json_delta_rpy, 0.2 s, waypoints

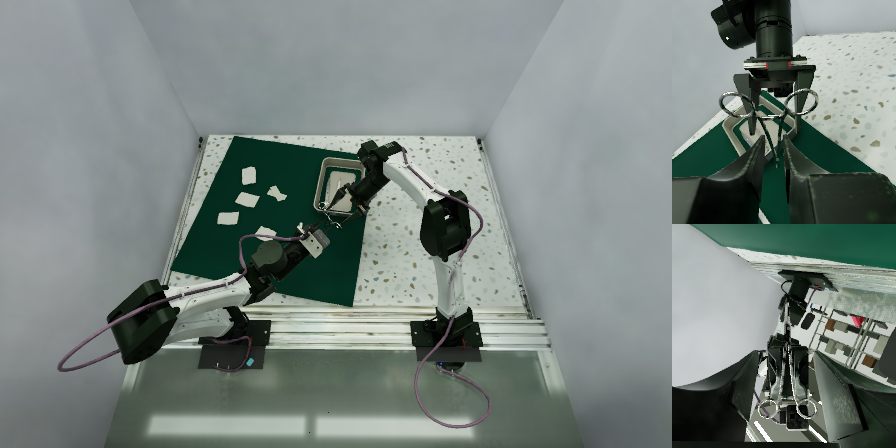R 291 17 186, -36 69 -63, -65 -67 -36, 54. L 247 42 215, 70 -71 6, -63 -67 -39, 16. Camera -167 14 962, 49 0 -87, 1 -100 0

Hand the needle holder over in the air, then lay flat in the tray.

{"right": {"position": {"x": -10.1, "y": 14.9, "z": 0.0}, "rotation": {"roll": -0.3, "pitch": -1.1, "yaw": 0.9}}, "left": {"rotation": {"roll": 0.2, "pitch": 0.4, "yaw": 0.4}, "grip": 0.00}}
